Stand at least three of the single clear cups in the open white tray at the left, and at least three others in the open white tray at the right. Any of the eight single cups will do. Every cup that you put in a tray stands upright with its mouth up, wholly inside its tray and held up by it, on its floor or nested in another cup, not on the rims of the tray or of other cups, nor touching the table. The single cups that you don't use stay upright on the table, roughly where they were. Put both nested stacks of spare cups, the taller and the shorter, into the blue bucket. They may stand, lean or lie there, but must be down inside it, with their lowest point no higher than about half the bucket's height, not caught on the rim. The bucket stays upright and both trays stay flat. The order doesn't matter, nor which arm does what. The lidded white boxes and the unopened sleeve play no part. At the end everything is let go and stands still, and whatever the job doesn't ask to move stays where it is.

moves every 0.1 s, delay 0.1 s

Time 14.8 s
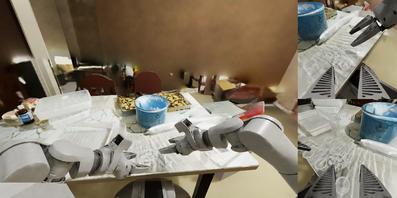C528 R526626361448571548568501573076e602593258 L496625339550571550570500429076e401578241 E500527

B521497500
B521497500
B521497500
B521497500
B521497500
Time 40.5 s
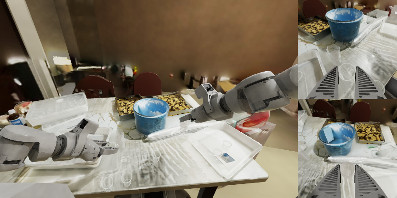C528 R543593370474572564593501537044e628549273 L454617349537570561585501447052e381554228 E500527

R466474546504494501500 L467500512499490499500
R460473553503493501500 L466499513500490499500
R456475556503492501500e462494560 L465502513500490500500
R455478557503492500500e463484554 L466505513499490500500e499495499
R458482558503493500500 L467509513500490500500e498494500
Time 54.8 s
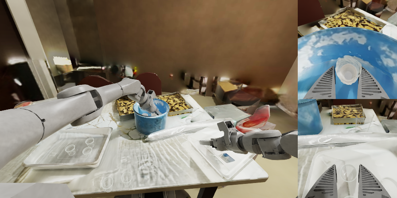C528 R584639378483570569597501523068e622573242 L510632441532577555586501449073e445535325 E500527

R502488492 L496482493
R502483490 L493468489
R502478488 L491456485
R502474486 L488448483
R502472484 L487445483
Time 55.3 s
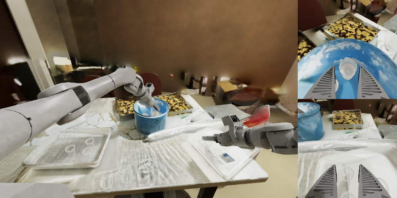C528 R585628376483570570597501523068e623571240 L507617436532577555586500449073e434533324 E500527

R501475485 L489451485
R501480487 L491458487
R501486490 L494469490
R501489492 L496478493
R501495494 L499489496e494489499
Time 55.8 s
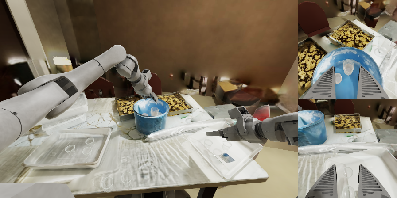C528 R586616371483570569597501523068e624569238 L503596429532578555586501449073e425529322 E500527

R501499497 L500495498e496490499
R501501498 L499493503
L502495502
L503497500
L503497500
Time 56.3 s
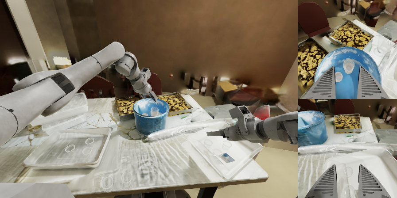C528 R586615370483570569597501523068e624569238 L502594428531578554586501449073e424527322 E500527

L502498500
hold
hold
hold
hold
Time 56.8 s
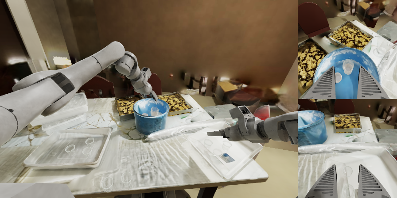C528 R586615370483571569597501523068e624569238 L503594428532578554586500449073e424526322 E500527

hold
hold
hold
hold
hold
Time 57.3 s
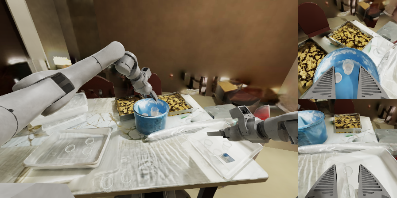C528 R586615370483571569597501523068e624569238 L503594428532578554586500449073e424526322 E500527

hold
hold
hold
hold
hold
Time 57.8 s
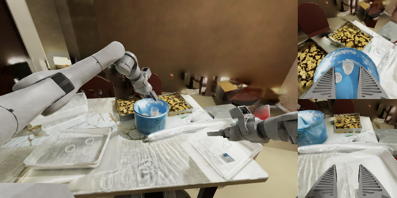C528 R586615370483571569597501523068e624569238 L503594428532578554586500449073e424526322 E500527

done
